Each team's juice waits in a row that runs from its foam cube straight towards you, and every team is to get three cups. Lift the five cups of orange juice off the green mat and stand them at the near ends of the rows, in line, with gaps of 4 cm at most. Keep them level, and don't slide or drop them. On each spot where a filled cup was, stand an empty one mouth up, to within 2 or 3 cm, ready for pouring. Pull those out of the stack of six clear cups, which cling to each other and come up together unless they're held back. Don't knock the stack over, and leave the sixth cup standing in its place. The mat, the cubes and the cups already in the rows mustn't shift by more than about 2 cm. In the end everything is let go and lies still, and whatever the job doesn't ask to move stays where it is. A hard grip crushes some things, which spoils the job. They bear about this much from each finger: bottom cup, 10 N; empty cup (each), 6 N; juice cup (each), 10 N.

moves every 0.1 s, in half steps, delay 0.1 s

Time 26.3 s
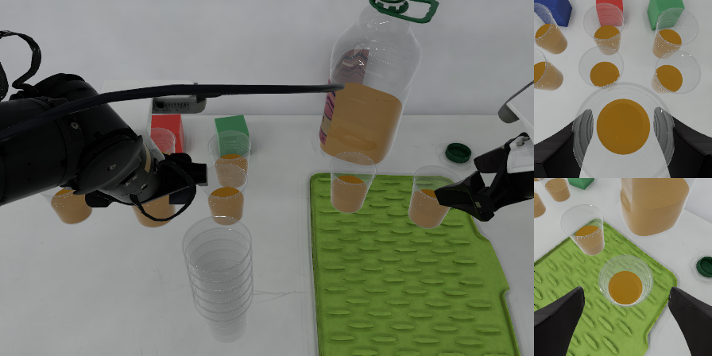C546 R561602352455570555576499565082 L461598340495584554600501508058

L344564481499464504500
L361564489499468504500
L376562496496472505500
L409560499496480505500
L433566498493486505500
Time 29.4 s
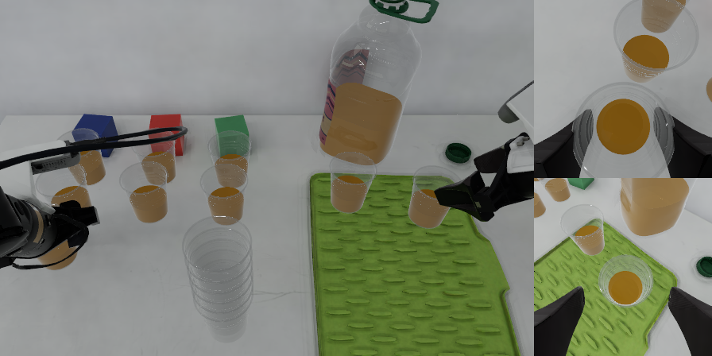C546 R561602352455570555576499565082 L428619339481583553594499535064

L504488498500500500512
L507476501
L515450494505502497500
L521422489508502496500
L530410491510506497500
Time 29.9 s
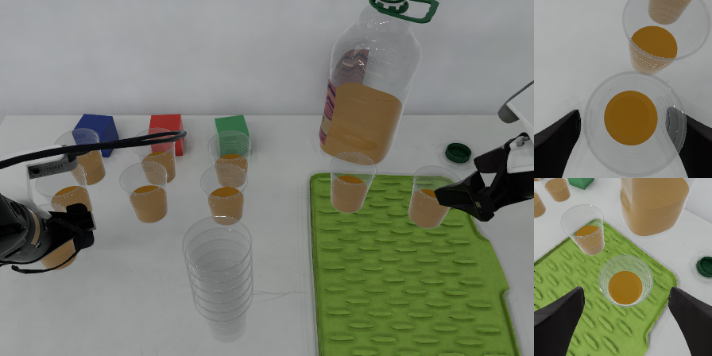C546 R561602352455570555576499565082 L427618336479584550593501536082

L538412494508508499500
L566422517504516501500
L591428536502522501500
L627438552500530500500
L651450558498536499500
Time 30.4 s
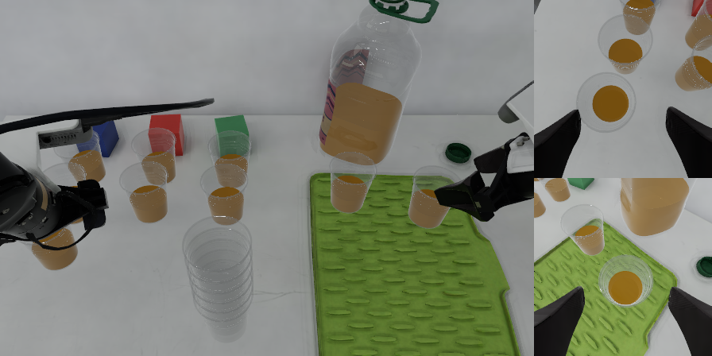C546 R561602352455570555576499565082 L437605336481584550595503530082

L668462559500538497500
L673464558502538497500
L677462553508538493500
L678456549511538493500
L680452546516538490500
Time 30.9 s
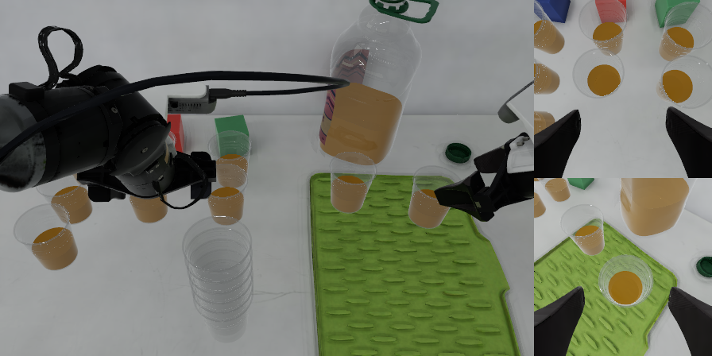C546 R561602352455570555576499565082 L469602346493587550600505505082

L680446543517538488500
L681442539521538486500
L684436536524538483500
L673432530526534483500
L661428525528532481500
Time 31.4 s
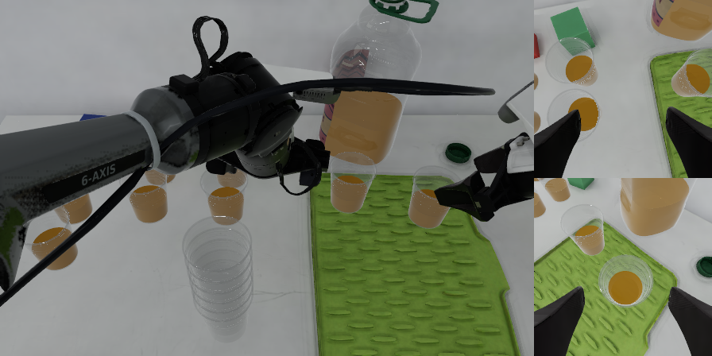C546 R561602352455570555576499565082 L502601354508584554598502482082

L633428519525526481500
L613426515525524481500
L584432510521518483500
L563436507518514484500
L543436504515508484500
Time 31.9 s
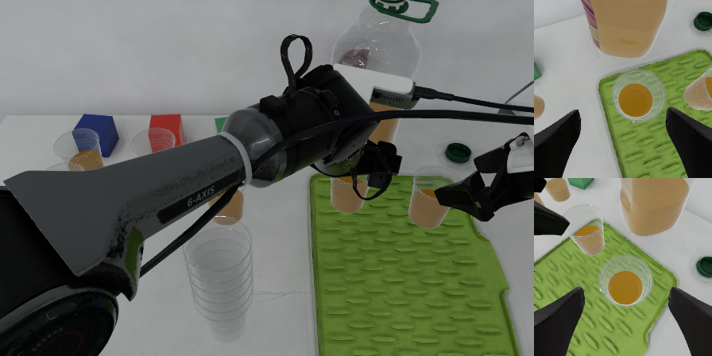C546 R561602352455570555576499565082 L522603357518580557595501468082

L533434503515506484500
L530426504516506482500
L530422504516506482500
L530422504516506482500
L530422504516506482500
L529422505516506482500
L529422505516506482500
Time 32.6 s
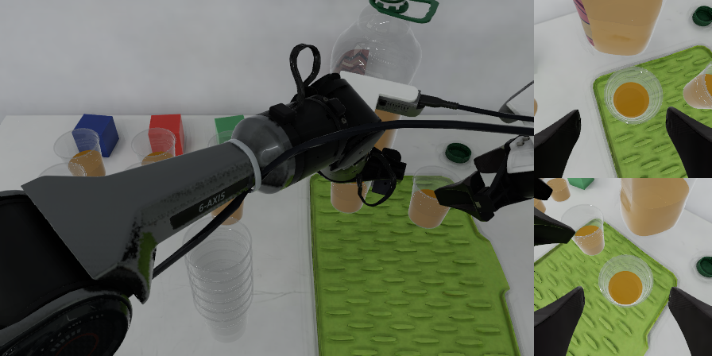C546 R561602352455570555576499565082 L524605357518581556594502467082

L525428504515504484500
L518440504513504487500
L506494499501500498500
L494546498491498508500
L492554497490498510500
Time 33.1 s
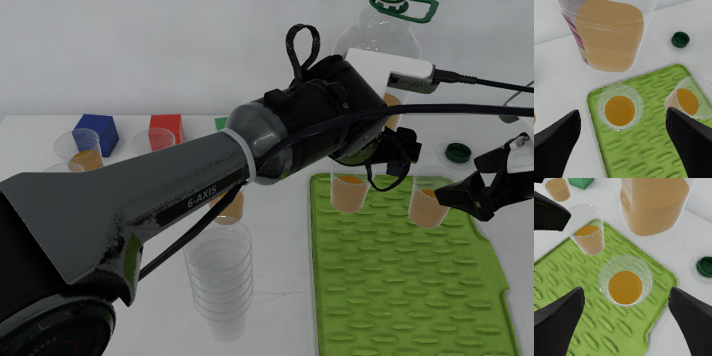C546 R561602352455570555576499565082 L527597357525576561594497465082

L492548497491498508500
L492532497492498507500
L492524497493498505500
L492522497496500505500
L494522498496500505500
